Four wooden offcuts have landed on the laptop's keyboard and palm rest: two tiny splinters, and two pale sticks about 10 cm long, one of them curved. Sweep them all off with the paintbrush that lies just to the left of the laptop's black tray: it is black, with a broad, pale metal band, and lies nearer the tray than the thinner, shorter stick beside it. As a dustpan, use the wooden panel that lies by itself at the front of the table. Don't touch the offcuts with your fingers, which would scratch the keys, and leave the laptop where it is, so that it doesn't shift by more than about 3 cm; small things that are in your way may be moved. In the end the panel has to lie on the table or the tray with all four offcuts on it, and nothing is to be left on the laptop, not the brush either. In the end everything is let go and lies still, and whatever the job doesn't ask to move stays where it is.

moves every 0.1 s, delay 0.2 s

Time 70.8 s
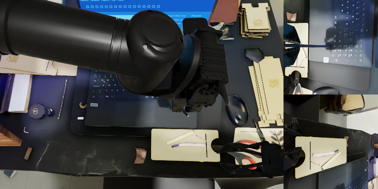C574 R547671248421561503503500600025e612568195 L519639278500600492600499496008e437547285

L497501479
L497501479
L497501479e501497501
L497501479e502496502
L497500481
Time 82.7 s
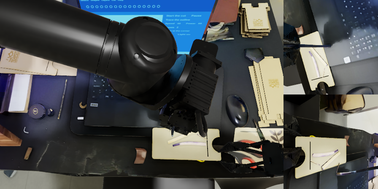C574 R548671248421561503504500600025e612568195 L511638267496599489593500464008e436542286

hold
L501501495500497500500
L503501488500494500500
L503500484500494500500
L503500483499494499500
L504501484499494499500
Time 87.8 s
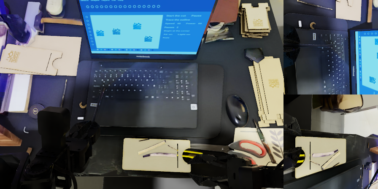C574 R523672240421561505504498600025e606571187 L454648273508581559599499488008e389544255

R474498501 L466519504511499500500
R474498501 L467518505510499500500
R474498501e485508494 L470518506510500499500e501519481
R473498500e484508494 L470518507511500499500e504522480
R473498500 L467518507511500500500
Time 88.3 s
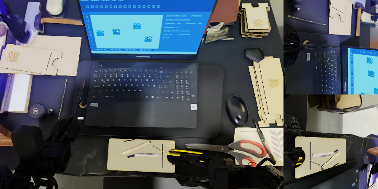C574 R511672240421561505504498600025e601575186 L438656278508566574599499489008e388552247

R470498500 L473521506510500499500
R467498501 L475524506510500499500
R475497501 L484519502507501500500
R473498501500501501500 L492521497
R468500501 L496525498e509517480
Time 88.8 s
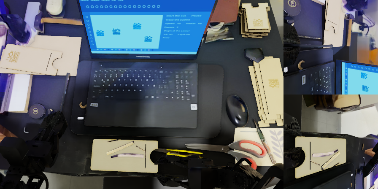C574 R498672240420560505504498600025e593579185 L423665284509550586599499490008e393565238

R460497500 L499521497e506513480
R462498501 L496516496
R477498501 L500508497
R480498501 L502505498
R480500501 L501505499
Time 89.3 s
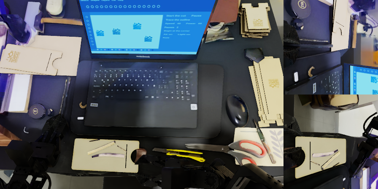C574 R483672240420560505505498600025e584583186 L421675284510549586599500489008e398572231

R480498500 L501504498
R485502500 L501502498e497499492
R487505500 Le496498492
R488504500 L498500499
R493505501499501500500
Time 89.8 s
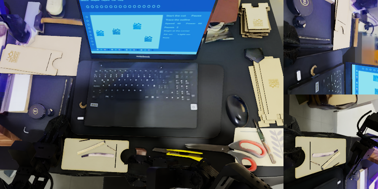C574 R475672240420560505505498600025e579585187 L422676284510549587599500489008e399573229

R497507500 L501500498
R497507500 L501500498
R497503500e502502509 L501500498
R497502501e504501509
R501505500500499499500
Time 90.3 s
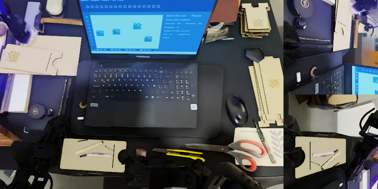C574 R473675240420560505506499600025e576586188 L421676284510549587599500489008e398573228

R501506500
R500505499 Le496498494
R499502500 Le496498495
L498500500
hold
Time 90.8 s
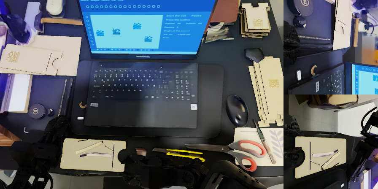C574 R473677240421560505506499600025e577587191 L422676284510549586599500488008e398573227

hold
R499500499499500500514 L499500500500499500514
R500499499499500500510 L499500500500499500510
R500499500500500500507 L500500500500500500507
hold
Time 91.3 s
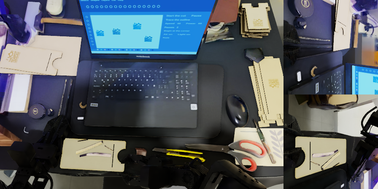C574 R472677240420560505506500600030e577587191 L421676284510549587599500489013e397573227

R502493500 L500492500
R504485500 L500483500
R510481499 L499479501500500500505
R515479499 L500478501500500500505
R521474500 L500472501500500500513
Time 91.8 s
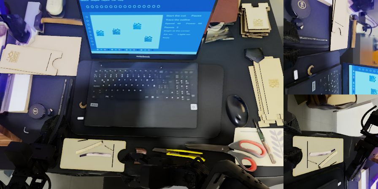C574 R473673241420560505506500600034e579586189 L421672283509549587599500489017e394569228

R524470501 L500466501500500500511e475469498
R516482500 L499479502500500499508e484480496
R507495498 L498493503
R502500498
hold
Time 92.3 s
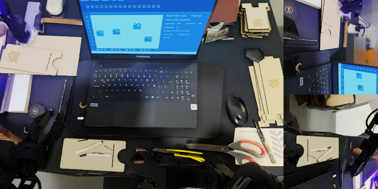C574 R481662241420560505506499600034e587582185 L421660284510549587599500489029e386559229

hold
hold
hold
hold
hold
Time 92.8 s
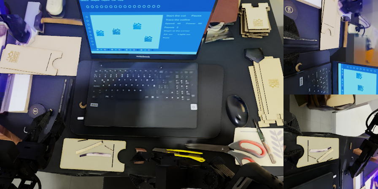C574 R481662241420560505506499600034e587581185 L421660284510549586599499489030e386559229

hold
hold
hold
hold
hold
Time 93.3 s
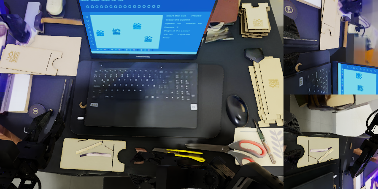C574 R481662241420560505506500600034e588581185 L421660284510549587599499489030e386559229

hold
hold
hold
hold
hold
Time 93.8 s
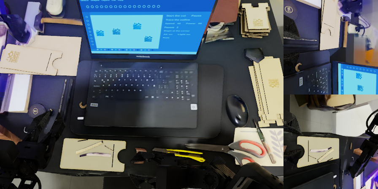C574 R481662241420560505506500600034e588581185 L421660284510549587599499489030e386559229

done
